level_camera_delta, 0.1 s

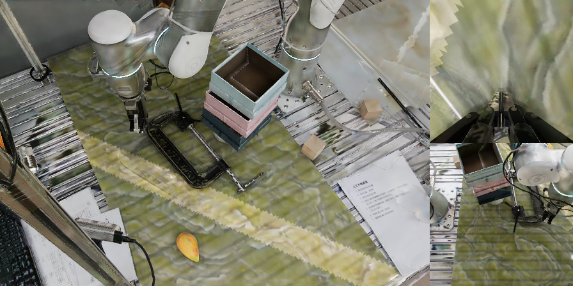R -221 987 617, 0 100 0, -4 0 100, 0. Camera 1007, 1 87 50, 100 -1 0

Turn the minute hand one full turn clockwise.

R491493498500500500499
